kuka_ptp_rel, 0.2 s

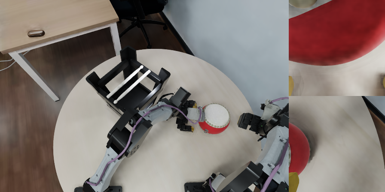R joints -48 76 59 -50 -13 -21, 226 -428 152, 42 -14 -90, -40 -91 -5, 91. L joints -45 133 93 -16 31 55, 323 -217 24, -3 -70 -72, -95 25 -21, 94. Camera -34 17 889, 50 0 -87, -4 -100 -2

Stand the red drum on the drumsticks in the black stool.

R: PTP_REL {A1 -7.19, A2 1.54, A3 -2.40, A4 -0.43, A5 -7.91, A6 -18.38}
R: GRIP(94.1)
L: PTP_REL {A1 0.05, A2 0.17, A3 0.18, A4 0.08, A5 0.44, A6 0.00}
L: GRIP(94.2)
